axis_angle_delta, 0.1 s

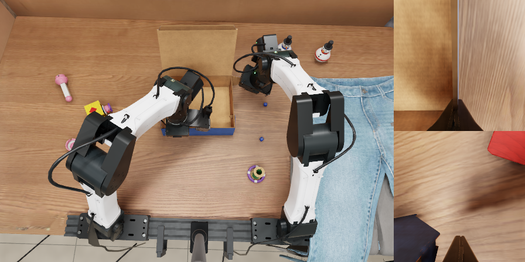R 462 -150 37, 20 23 -95, -26 -92 -28, 0. L 296 74 59, -2 1 -100, -100 -4 2, 2. Camera -8 6 910, 33 1 -94, 3 -100 0

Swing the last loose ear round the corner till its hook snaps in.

right position: 2.5 -1.1 1.6; rotation: -0.04 -0.21 0.98 10.0; gripper: 0.1
left position: -0.1 0.0 -0.9; rotation: 0.00 1.00 0.02 1.5; gripper: 0.0
